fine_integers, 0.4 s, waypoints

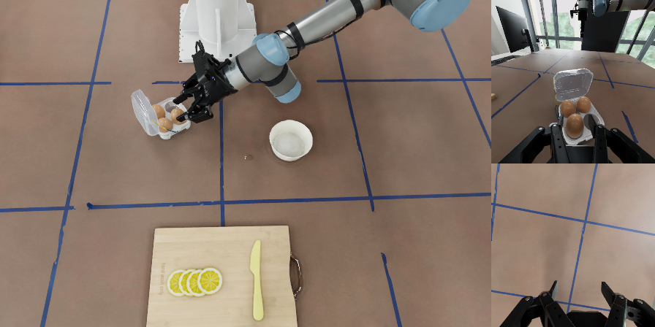R 419 -794 185, -5 -2 -100, 14 -99 2, 87. L 352 -120 68, 15 -82 -56, -98 -18 0, 56. Camera 859 0 799, -42 7 -91, 6 100 5
41898,-79367,18491,31127,2256,-822,8739,35243,-11980,6780,17997,-14932,9569,5569

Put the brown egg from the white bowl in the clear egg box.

41898,-79367,18492,31127,2256,-821,8742,35263,-14379,15643,20369,-16262,5130,1532
